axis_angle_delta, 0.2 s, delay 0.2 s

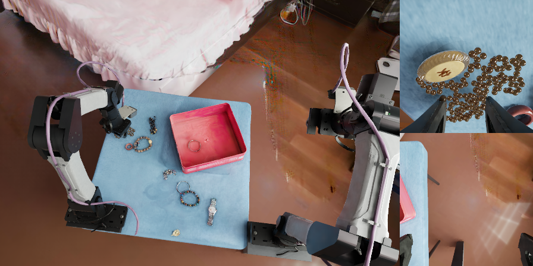R 278 -360 312, 47 -2 -88, -2 -100 1, 90. L 315 317 22, -4 0 -100, -36 -93 1, 33. Camera -104 -30 908, 46 3 -89, 11 -99 2

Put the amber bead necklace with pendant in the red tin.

right position: 0.0 0.0 0.0
left position: 0.7 -9.9 9.3; rotation: 0.04 -0.98 0.20 1.9; gripper: 0.0
